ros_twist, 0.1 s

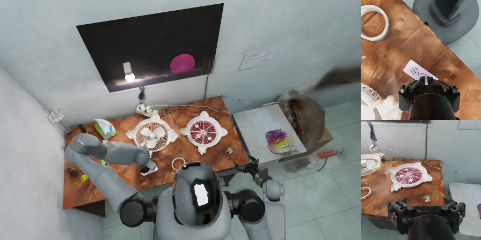R 304 -343 183, 78 22 -58, 28 -96 1, 102. L 312 251 12, 0 0 -100, -82 58 0, 8. Camera -110 46 1399, 50 -2 -86, -6 -100 -1

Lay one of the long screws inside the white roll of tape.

right_twist: {linear: {x: 0.000, y: 0.000, z: 0.000}, angular: {x: 0.00, y: 0.00, z: 0.00}}
right_gripper: {position: 0.102}
left_twist: {linear: {x: 0.000, y: 0.003, z: -0.008}, angular: {x: 0.00, y: 0.00, z: 0.00}}
left_gripper: {position: 0.007}
